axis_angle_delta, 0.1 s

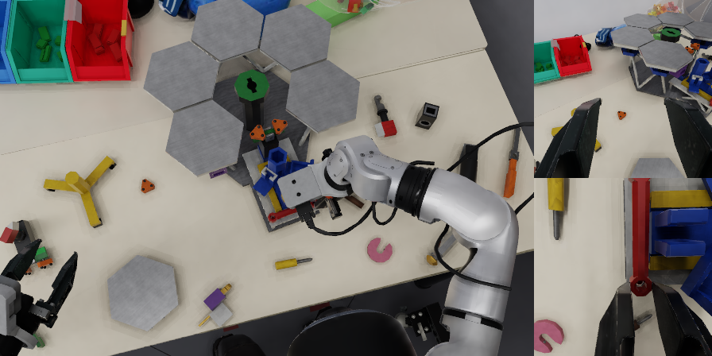R 301 -62 71, -3 27 -96, 99 13 0, 14. L 254 302 266, 82 -51 -26, -52 -85 1, 46. Camera 83 70 929, 30 -7 -95, -22 -98 0

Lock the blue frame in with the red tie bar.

right position: -0.1 -0.1 -1.0; rotation: -0.74 0.22 -0.63 0.3; gripper: 0.0
left position: 0.0 0.0 0.0; rotation: -0.12 -0.73 -0.67 0.1; gripper: 4.5
